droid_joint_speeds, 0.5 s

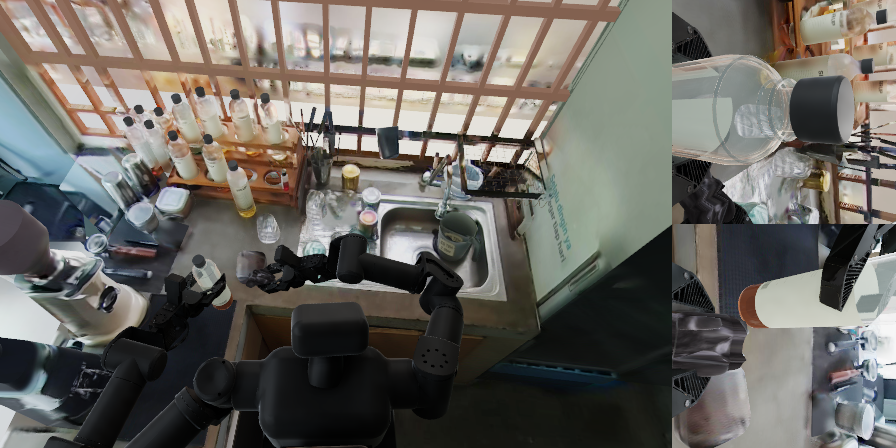R joints -65 -23 69 -114 -66 53 2, 368 211 148, 8 81 -58, 99 -10 0, 44. L joints 82 43 73 -150 74 20 -4, 349 353 214, 87 -27 -42, -29 -96 1, 66. Camera -169 -21 1292, 55 0 -84, 1 -100 0

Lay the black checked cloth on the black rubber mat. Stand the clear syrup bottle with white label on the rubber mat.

[0.15, 0.41, 0.20, 0.40, 0.36, -0.39, 0.09, 0.81, -0.01, -0.18, 0.04, 0.44, -0.12, -0.09, -0.46, 0.54]
